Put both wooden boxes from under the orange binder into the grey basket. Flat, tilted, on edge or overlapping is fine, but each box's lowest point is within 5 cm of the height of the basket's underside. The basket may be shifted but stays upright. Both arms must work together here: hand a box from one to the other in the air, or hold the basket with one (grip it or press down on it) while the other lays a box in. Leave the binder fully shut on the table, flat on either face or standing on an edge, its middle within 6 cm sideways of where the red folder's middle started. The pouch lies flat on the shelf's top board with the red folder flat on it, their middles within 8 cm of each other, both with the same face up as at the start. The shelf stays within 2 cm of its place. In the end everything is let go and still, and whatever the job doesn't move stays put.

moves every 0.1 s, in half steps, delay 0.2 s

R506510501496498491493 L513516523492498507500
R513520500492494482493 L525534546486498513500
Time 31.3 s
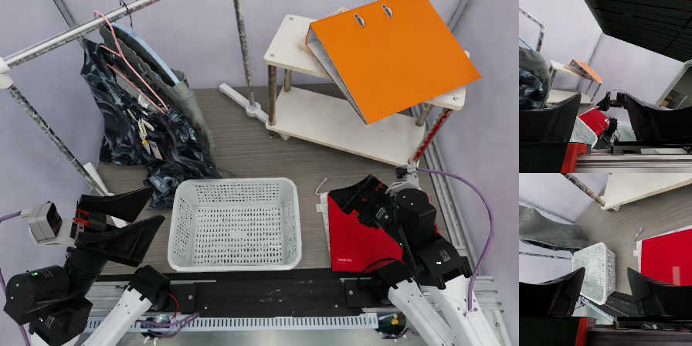C559 R542684341461539583570571500087 L446624305562448559539455420088

R520528502487492473494 L539550567478496520500
R514518499492492477500 L535548565479496518500
R514508496494486478493 L534554571477492522495
R515498494498484478493 L528556570479490523495
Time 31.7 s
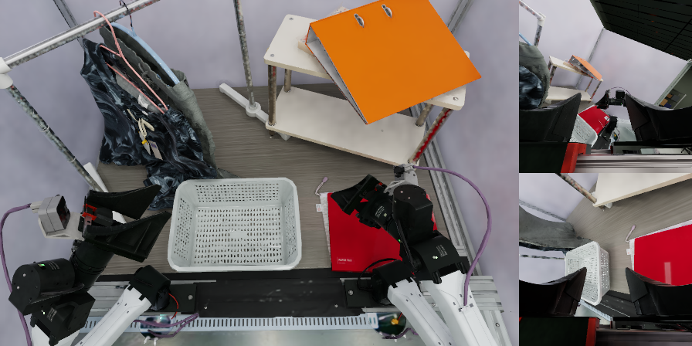C559 R544690342465548580576565494080 L449626309565453560539453421088

R520498497496482473495 L531562574478490524500
R514492499500486479500 L525552559482492520500
R515492497498482478493 L534560550478502520500
R520494497496482478493 L534560546479502523500
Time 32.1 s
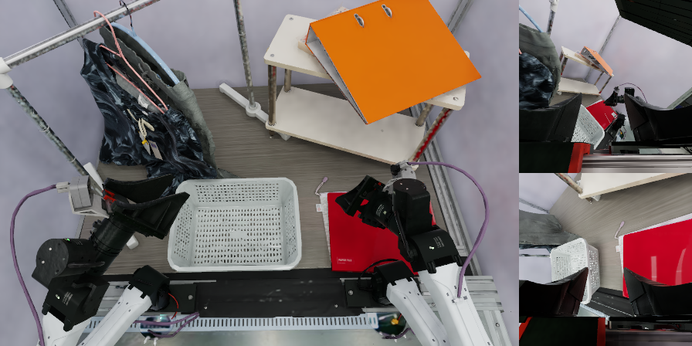C559 R548695342468557576583556492073 L452633320564467569549449430084

R525496500494482474495 L529562555478498524500
R532504499491478470493 L527580560473494529494
R538508498489474467493 L521588557471492532494
R533502498493476471495 L512574541479494527500
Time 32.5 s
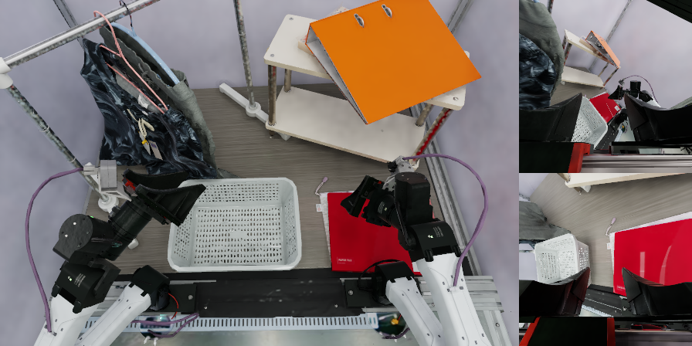C559 R551698342472566570589545493066 L458641327568481571553445435083

R540504497491476470492 L495580529477490531500
R546506495490472467493 L483586523476486532500
R536498497494476474495 L481570515480488528500
R547502498490474472493 L471574512477484531495
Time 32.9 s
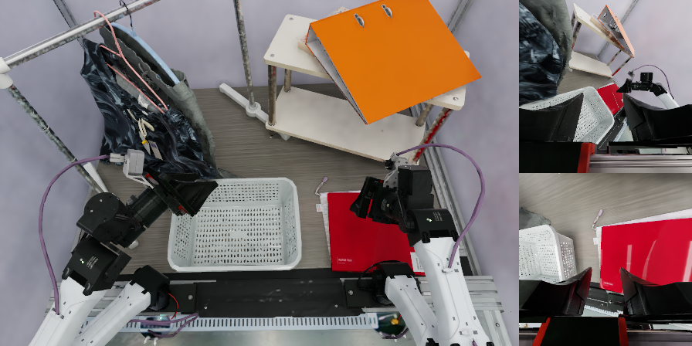C559 R557704342477576561595531496056 L460651333568500574561444444078

R552504496488470471493 L464580508475484534495
R544496499493474476495 L465564506480484528500
R555500500489474474492 L456564501478484531500
R561502497487470470493 L450566500477482533500
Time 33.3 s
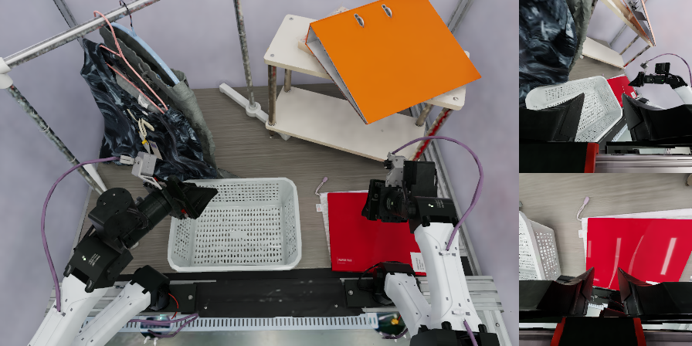C559 R565708341483584552598518502047 L458662334563518575571446454074

R553494499491474475495 L457550499483484527500
R567496498488474471493 L452550497481484531495
R574498494487470470493 L449550493480484532495
R564494496489474474495 L455536494485486528500
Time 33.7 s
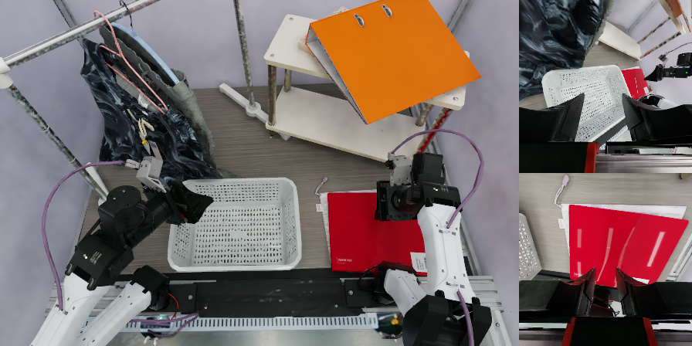C559 R573713340488590541599509510039 L454673333555536576580450466074

R574496494486474472493 L452540492482486529500
R577498492484470471493 L447542489481486531500
R571494495487474474495 L452534492483488527500
R582496492485474474492 L449538488482488529495
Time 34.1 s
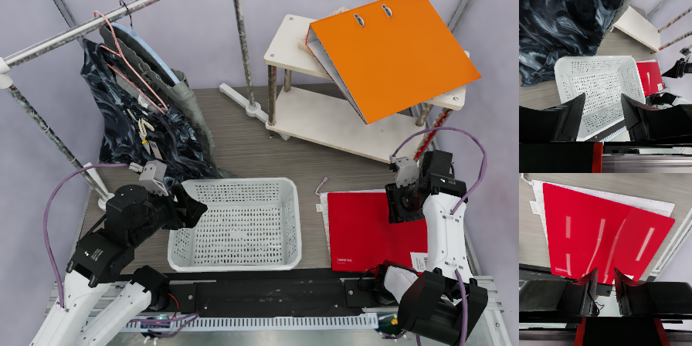C559 R582716339494594532598500519029 L449681332545551573587457475070

R584496491484470471493 L449540486479488530495
R578494495485472474495 L452532488483488527500
R583498493483472473493 L450536487479488530500
R591498495483470473493 L450540484479488530500
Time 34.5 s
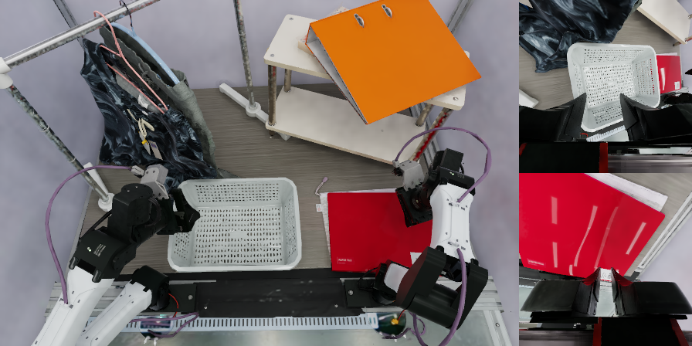C559 R593719336500597523595493530020 L444688330535564568593466484066

R589496500485472474495 L451536485480490528500
R595502501485472474494 L450540482478490529495
R595508501485472474495 L450544480478490529494
R593510500485472474500 L451550478475490530500
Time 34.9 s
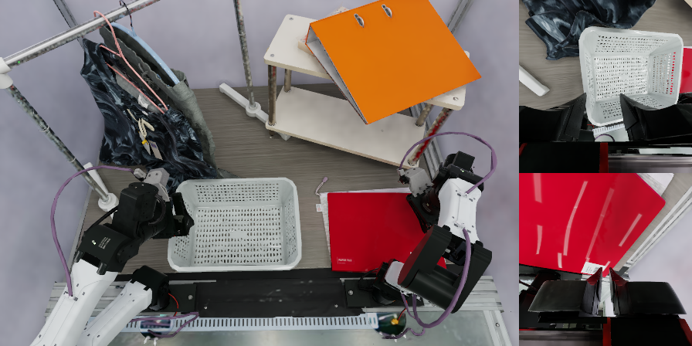C559 R604723333506599512591489540012 L439694328524575562597475492065

R573502503489478478500 L459540483482492524500
R562502504491480479493 L470526488488494518500
R553502504491482484493 L478512495493496512500
R550506500492484486500 L483506498497498510500
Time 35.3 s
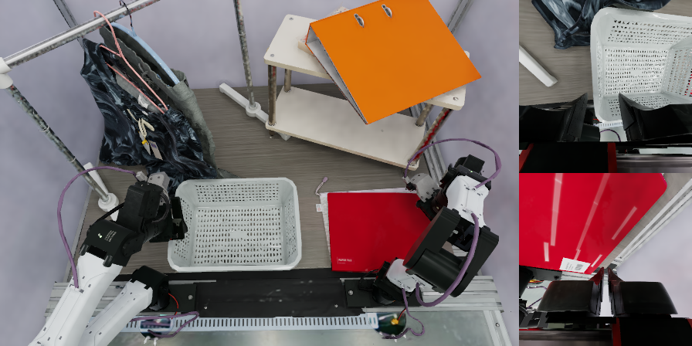C559 R614727331514599505585486550005 L435700326515582555599484498060

R544510494491486488500 L483506498498498508500
R540506494492490489500 L486504497498498508500
R530506496492490489500 L486504497498498508500
R524508493490492493500 L486504497498500508500
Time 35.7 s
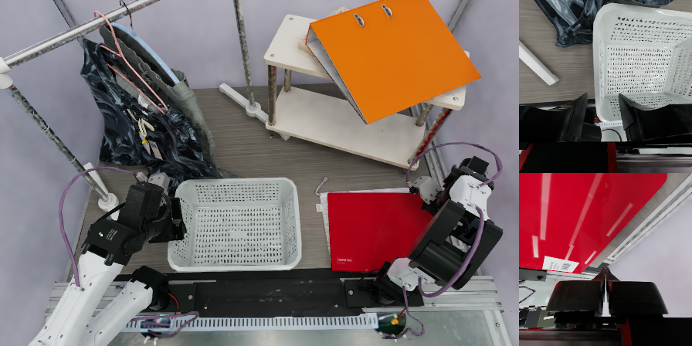C559 R620729332518598503581483556000 L434701326513583554599485498060

R521510491492492493500 L488504498498500508500
R520510488491494495500 L488504498498500508500
R518508487491494495500 L488504498499498506500
R512506491493494496500 L488504498499498506500
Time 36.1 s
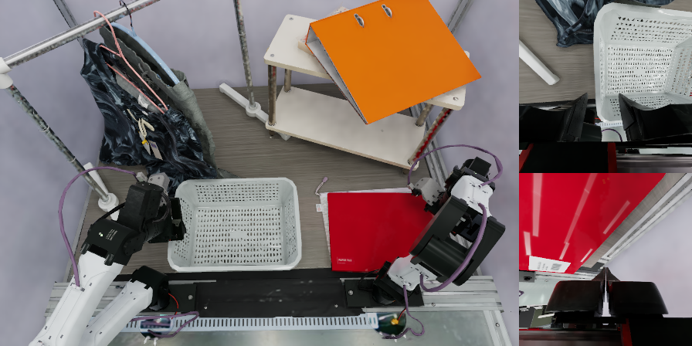C559 R624730332521598502578482559000 L434701326513583554599485498060

R507502490493496496500 L488504498499498506500
R503500490495498497500 L488504498498498508500
R502500492 L488504498498498508500
R500500491 L488504498499498506500
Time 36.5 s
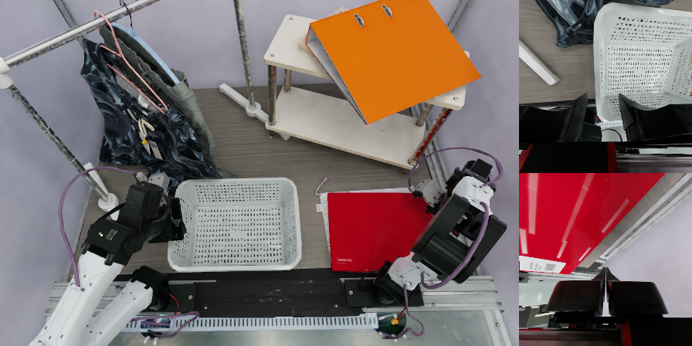C559 R626731331523597501577481561000 L434701326513583554599485498060

R500500491 L490504497
R500500491 L492504498
R500500491 L492504498
R499500490 L492504498
R499500490 L492504498
R499500490 L492504498
R499500490 L492504498
R499500490 L494502499
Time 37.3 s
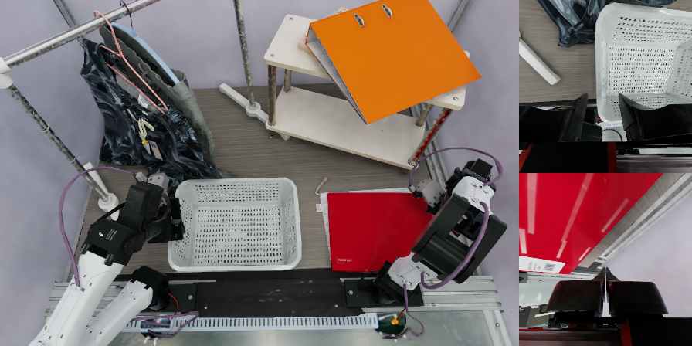C559 R626731331523597501577481561000 L434701326512583554599487499060

R499500490 L496502498
R499500493
R498500495
R497500496
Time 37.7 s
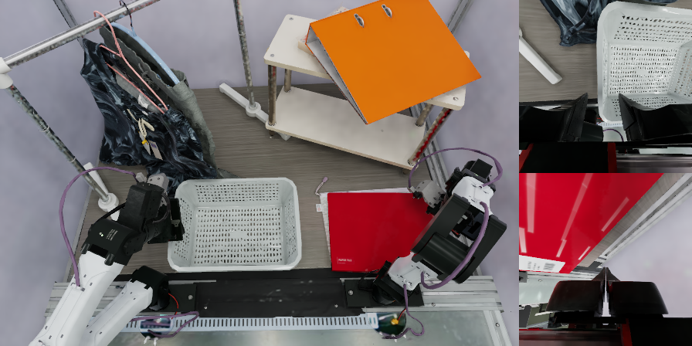C559 R626731331524597500577481561000 L433701326511584554599488499060

R497500496
R497500496
R497500496
R497500496
R497500496
R497500496
R497500496
R497500496
R496526495 L502520517
R495552493 L505542532500502500500
R497564496 L507556545500502500493
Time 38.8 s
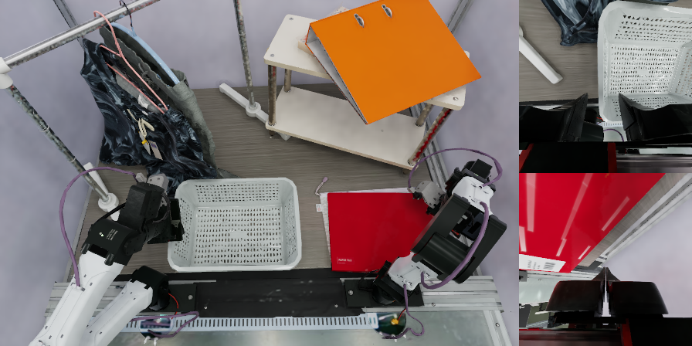C559 R626731330524597499576482562000 L433701326510584553599488500060

R506558506 L513552555504504497493
R516530518507500495500 L520540559508506493491
R520510522509500491500 L522534560512504491500
R494506519508500493500 L522516548512504491472
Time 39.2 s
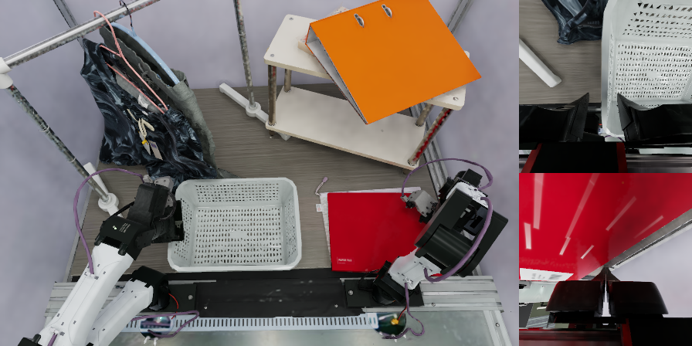C559 R623740327521598495577487563000 L432711329506587549600493501054

R468506517506500497500 L518502537512504491474
R448506513507500499500 L517490527512504491460
R429504514508502502500 L514490521509502491474
R423504513507504504500 L512492516507502492482
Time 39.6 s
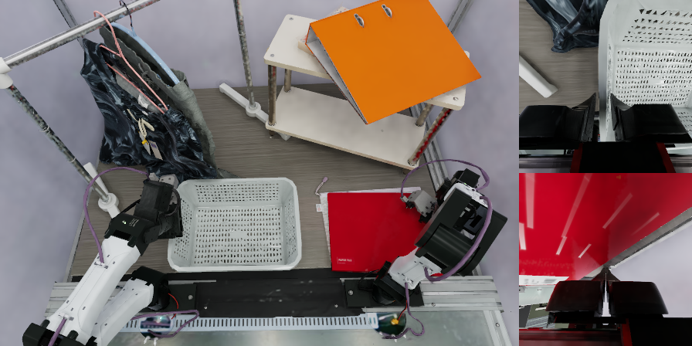C559 R624741328525597495575483563000 L433716333507586550600492500022

R422504510506508506500 L508494511505502496484
R419504506506508506500 L508494511505502496484
R419504502505510507500 L506494510505502496484
R417504498505510507500 L506494510
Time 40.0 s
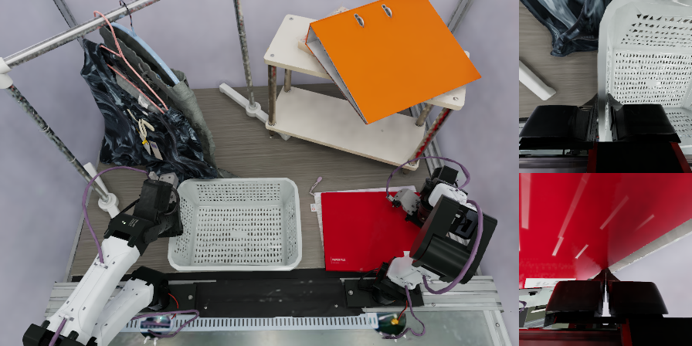C559 R615741330527596498573481565000 L433715334509585552599490499017

R417506498502510508500 L506496510
R418506496503510506500 L506496510
R418504496502512508500 L506494510
R438504493502512508500 L506496510
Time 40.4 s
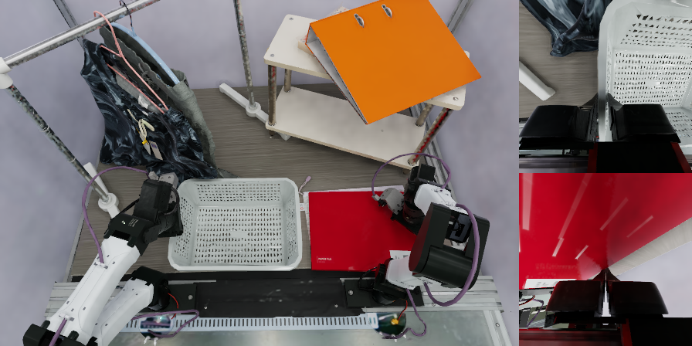C559 R605740331528596499573480566000 L434715334510585552599489499017

R459504491502512508500 L506494510
R476474494505512507500 L506496510
R483444498505508507500 L506496510
R487426502505506507500 L506496510
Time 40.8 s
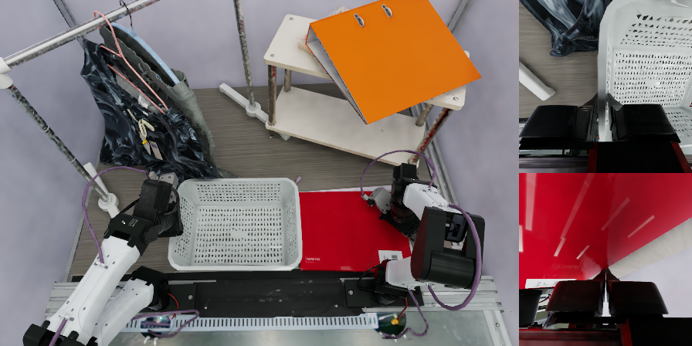C559 R598740331527596498574481565000 L434715334510585552599489499017

R471428537511502508500 L506494510
R455442562518498510500 L506496510
R452464556515498510500 L504496509
R441480563516496513500 L504496509
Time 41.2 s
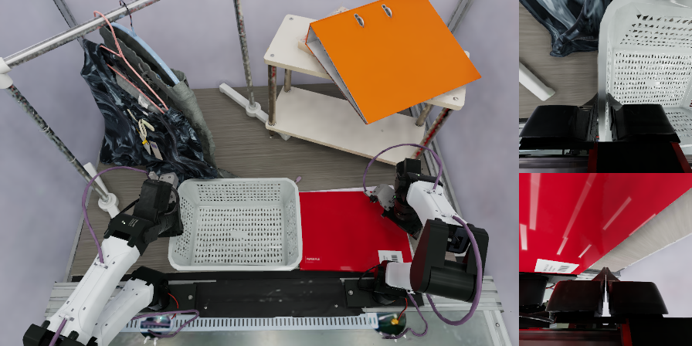C559 R596731332526597499574481564000 L434715334510585552599489499016

R438490569517498514500 L502496508
R430492583520496513500 L502496508
R426492594525496516500 L502496508
R425492605530496516500 L502496508
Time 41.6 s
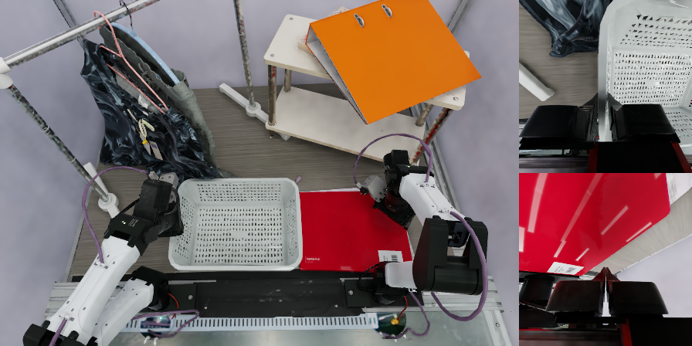C559 R590731337523597502571482568000 L434715334510585552599489499016

R424492607532498517500 L502496508
R421492612533496518500 L502496508
R418490613533496518500 L502496508
R418490613533496518500 L501496507
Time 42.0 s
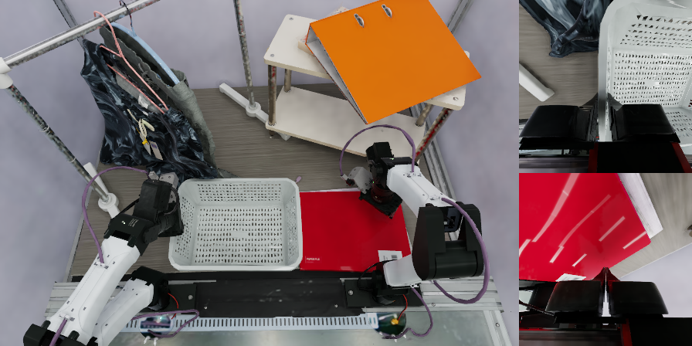C559 R581731347519598509568481570000 L434715334511585552599488499016

R416488614533494518500 L501496507
R416488614534494521500 L501496507
R418488610532494520500 L501496507
R433486591529498518500 L501496507
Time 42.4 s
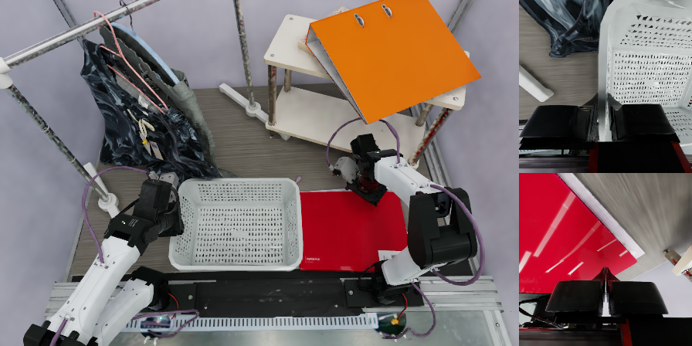C559 R572733358514598517566478572000 L434715334511585552599488498016

R436484584527498517500 L499496506
R443482576524498518500 L499496506
R443480576524498518500 L499496506
R445480572523498517500 L500496504
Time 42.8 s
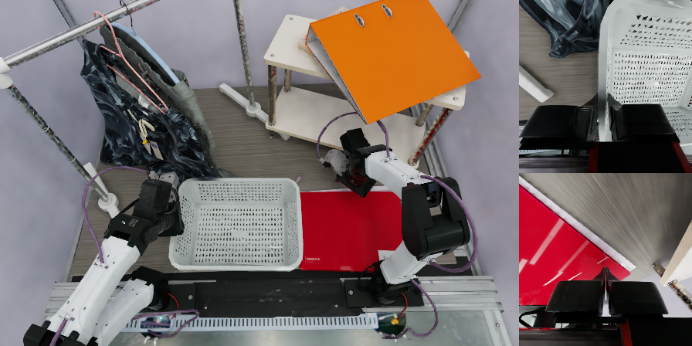C559 R565734366510597524564475573000 L434715335511585552599488498016

R446480566522498514500 L500496504
R450480562520498513500 L500496504
R452480558519498515500 L500496504
R456480556519498515500 L499496506
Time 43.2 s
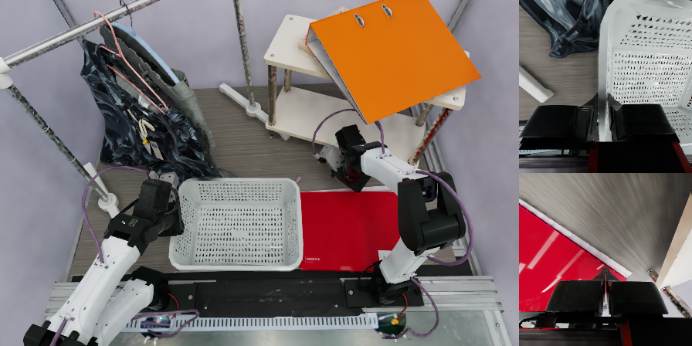C559 R562734370508596527563474573000 L434715335511585552599488498016

R456480556519500515500 L499496506
R454478555519498515500 L500496504
R458478552517500514500 L500496504
R461478547517500514500 L500496504
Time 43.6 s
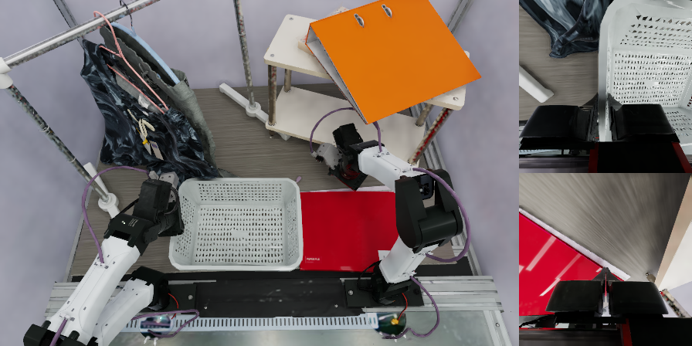C559 R560734373506595529563474573000 L434715335511585552599488498016

R465478543517500511500 L500496504
R467478539517500511500 L500496504
R467478539516500513500 L500496504
R468478537516500513500 L497496505
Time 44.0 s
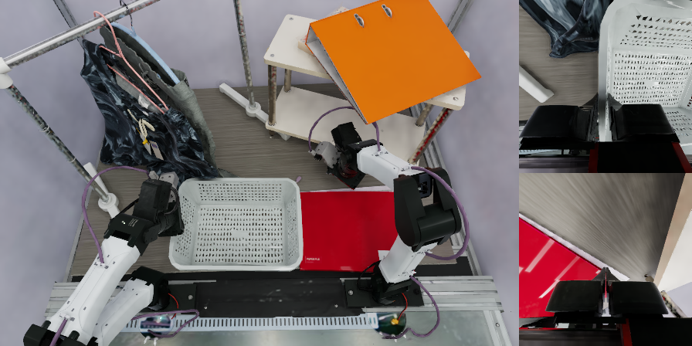C559 R559734374506595530563473573000 L434715335511585552599488498016

R468478537514500512500 L497496505
R468478537514500512500 L497496505
R468478537515500510500 L500496504
R468478537515500510500 L500496504
R469478536514500512500 L500496504
R470478538515500510500 L497496505
R471478537515502510500 L497496505
R471478537515502510500 L498498504
R471478537514500512500 L500498504
R500500500500500500500 L500500500500500500490
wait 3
R496500503
R499500502
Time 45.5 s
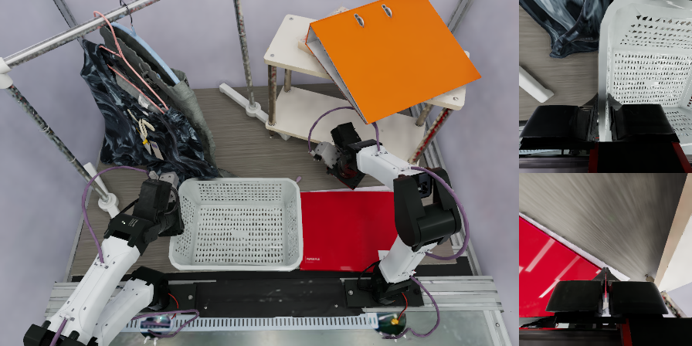C559 R559734374505595530563474573000 L434715335511584552599488498016

R500500500500500500500
hold
hold
hold
R498498504
R498498504
hold
R500498504
R500498504
R500498504
R498498504
R498498504
R498498504
R500498504
R500498504
R500498504
R498498504
hold
R498498504
R498498504
R498498504
R500498504
hold
R500498504
R498498504
hold
R498498504
hold
R500498504
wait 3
R483508527510500507500
R467518553516500513500
R468516551516500513500
R472524544515500510500
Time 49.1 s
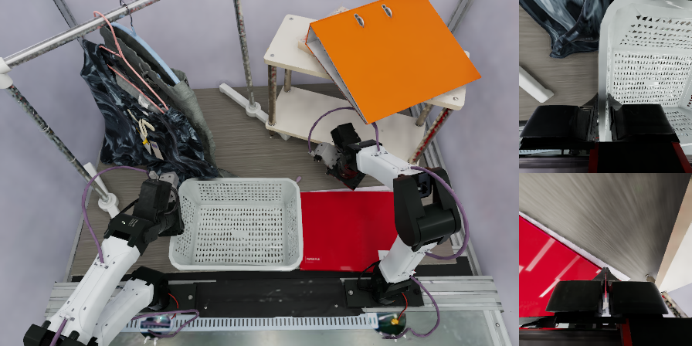C559 R559736375505595530563473573000 L434715335512584552599488498016

R475524534515500510500
R477518526512500511500
R481516515509500509500
R484514482502500508500
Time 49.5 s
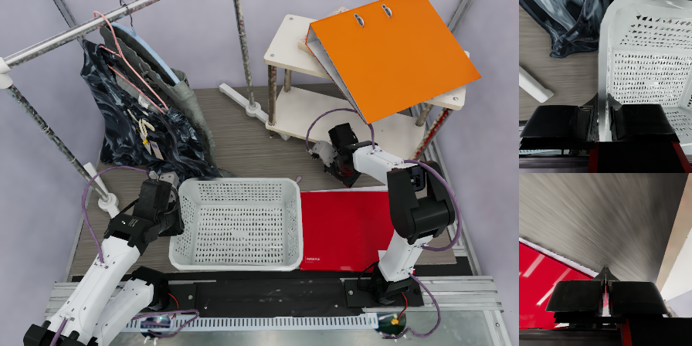C559 R557739380504594535563471572000 L434715335512584552599488498016

R486516458501500507500
R487518440499500506500
R487520423497500505500
R488522414493502505500
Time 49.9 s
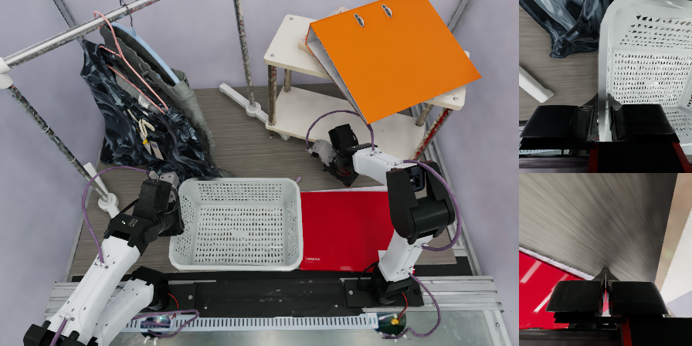C559 R557739380503592539563469571000 L434715335512584552599488498016

R491524408491502504500
R493526408488502505500
R495526404488502505500
R497528401486504504500
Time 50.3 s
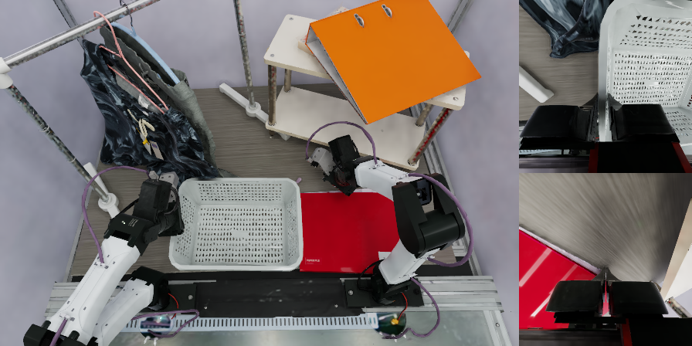C559 R556739373502591542563466570000 L434715335512584552599488498016

R496530398485504503500
R499530413483504502500
R502532421478504502500
R504510454475504500500
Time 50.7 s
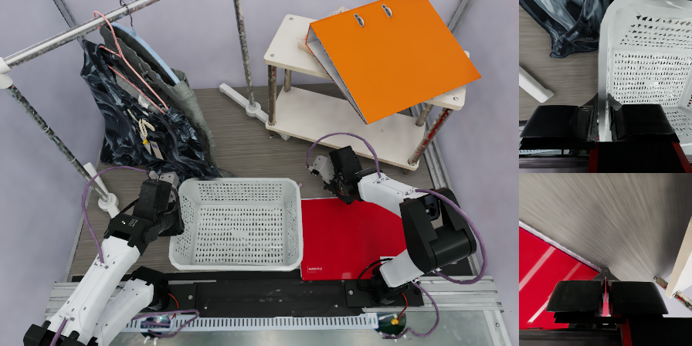C559 R555738368500588547563464569000 L434715335512584552599488498016

R505484487473504499500
R513446493478502499514
R518414501487498502505
R533410502509492505506
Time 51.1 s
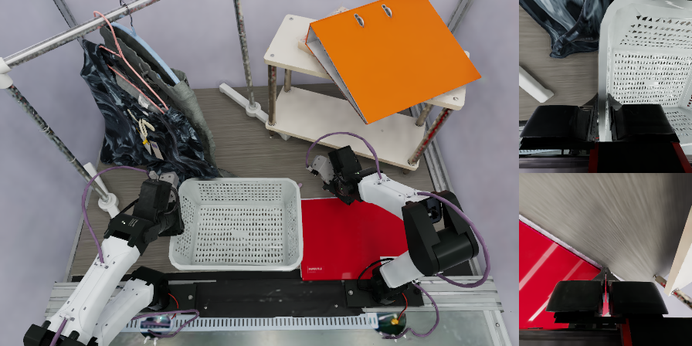C559 R554736367501590544563465570000 L434715335512584552599488498016

R542414502525486504500
R547424505537480504507
R551438507542476502505
R548446512546472500507
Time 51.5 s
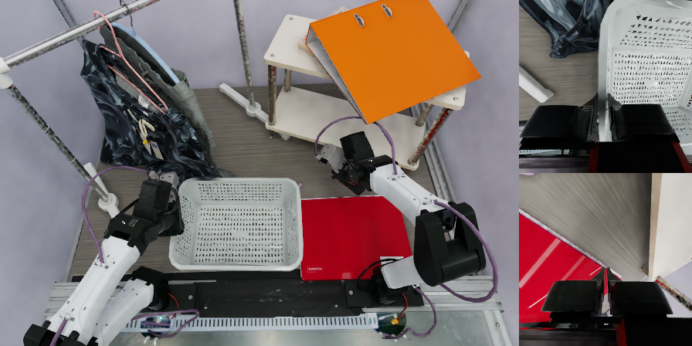C559 R560724369501588548563463568004 L434715335512584552599488498016

R541440525551470498500
R534426534556470498507
R527418538558468497500
R524414536559468496507
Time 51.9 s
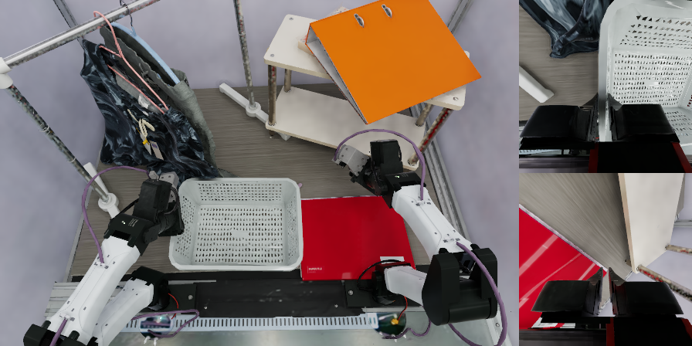C559 R571715369498577564557449564012 L434715335512584552599488498016

R521412532560468494500
R516410529561468492507
R515406526562468490500
R513402523561468488507
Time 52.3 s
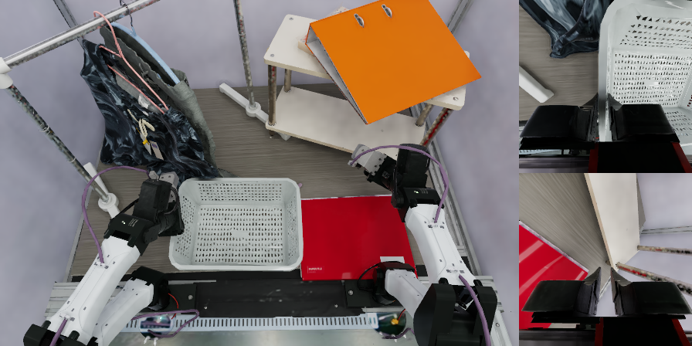C559 R579704372494559580551433554019 L434715335512584552599488498016

R510398519562468486500
R507394513563468484507
R503392506562466482500
R500386500562466479507
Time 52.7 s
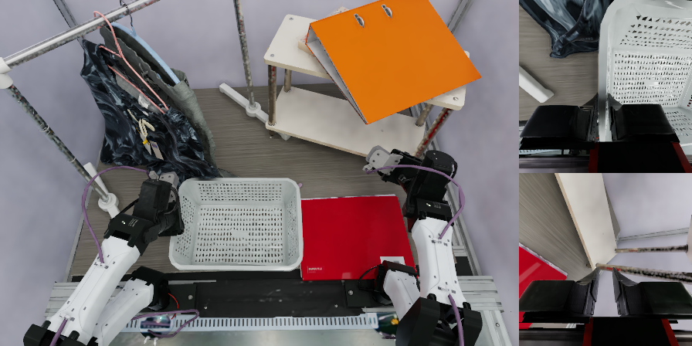C559 R585693374490538592543419539027 L434715335512584552599488498016

R496382495561466476500
R490378490560466473507
R487378486558464472500
R480370487556464469506
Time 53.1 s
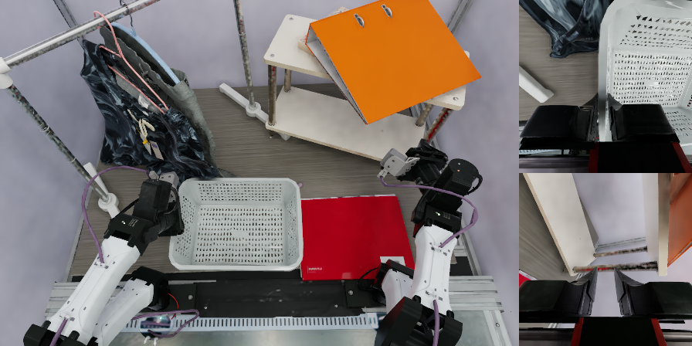C559 R590678374485515598534408519034 L434715335512584552599488498016

R474366488554462468500
R465358497550460466507
R461346504550460466505
R464372503538470473500
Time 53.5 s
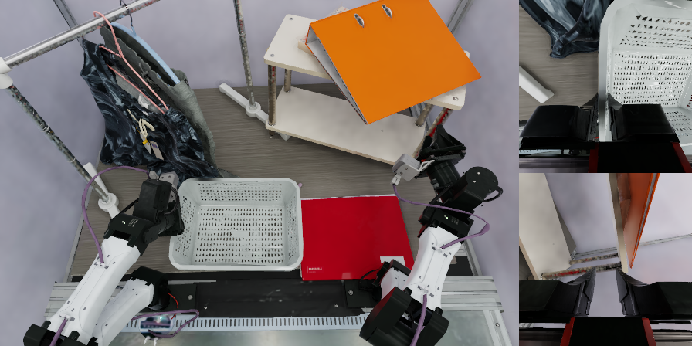C559 R592663372475494597520402499041 L434715335512584552599488498016

R467406494528480481500
R472446485517488489500
R478462486511490492500
R486470488507494495500
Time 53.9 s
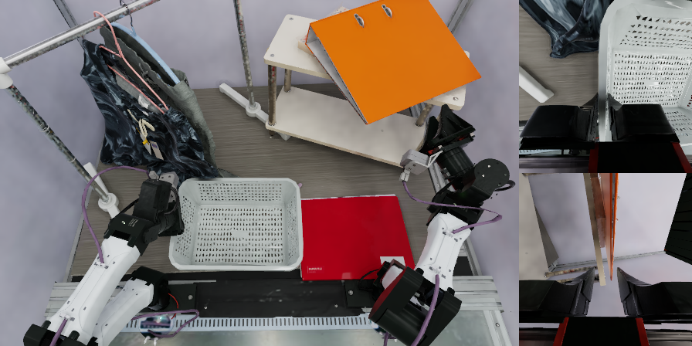C559 R590650375462484591511401488045 L434715335512584552599488498016

R487476491506494497500
R489476492505496498500
R489476492505496498500
R489476492505496498500
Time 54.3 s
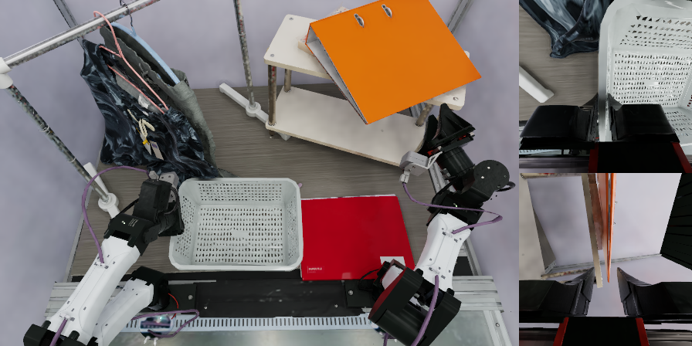C559 R588649374460483590510401486045 L434715335512584552599488498016

R490476493505496498500
R490476493505496498500
R491476491505496498500
R490478493505496498500
R490478493505496498500
R490478493
R490480493
